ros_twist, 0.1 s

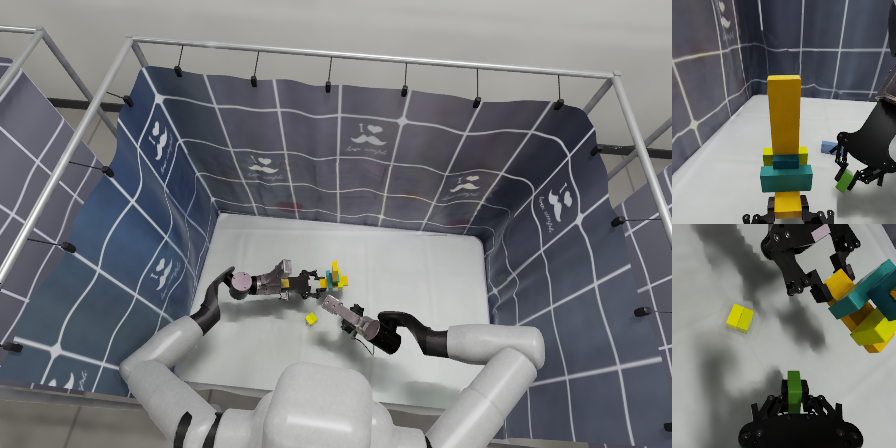R 356 -37 71, 41 38 -83, 87 -45 23, 14. L 436 55 109, 23 -91 -34, -97 -25 0, 30. Camera 40 -15 1272, 47 3 -88, 10 -99 2

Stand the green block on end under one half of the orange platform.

right_twist: {linear: {x: 0.025, y: 0.029, z: -0.001}, angular: {x: 0.55, y: -0.26, z: -0.36}}
right_gripper: {position: 0.000}
left_twist: {linear: {x: 0.000, y: 0.000, z: 0.000}, angular: {x: 0.00, y: 0.00, z: 0.00}}
left_gripper: {position: 0.000}
